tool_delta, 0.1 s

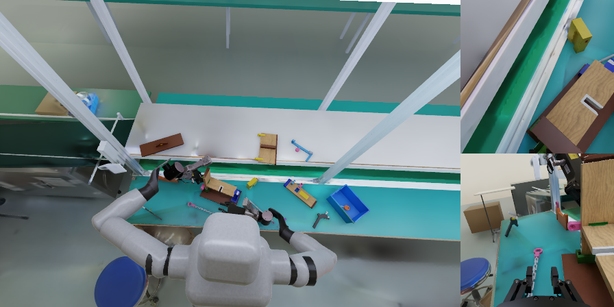R -30 1103 270, -97 5 25, 26 15 95, 26. L -145 1061 429, 45 87 23, 41 3 -91, 16. Camera 1196, 1 87 49, 100 -2 0

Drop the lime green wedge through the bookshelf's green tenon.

R500500500500500500501 L500500500500500500514
